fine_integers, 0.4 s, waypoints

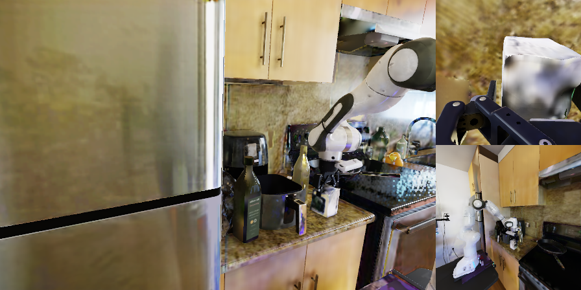R 499 -139 86, -2 0 -100, -14 99 0, 86. Camera -168 653 507, 90 -37 -22, -38 -93 1
49858,-13866,8577,2137,-31150,-16,8606

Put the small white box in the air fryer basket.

49662,-13868,8277,2112,-31306,13,8565
